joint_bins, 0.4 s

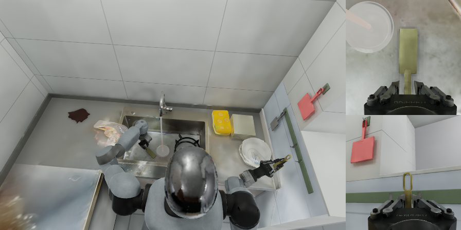R joints -104 75 35 128 -4 7 69, 274 -523 498, 41 -84 35, -90 -44 0, 14. L joints 26 -55 32 -55 36 -19 67, 501 290 12, -4 -4 -100, -77 63 1, 29. Camera -149 42 1443, 57 3 -82, 8 -100 2

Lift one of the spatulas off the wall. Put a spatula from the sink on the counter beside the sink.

128 128 128 128 128 128 128 0 128 127 128 130 128 127 127 0
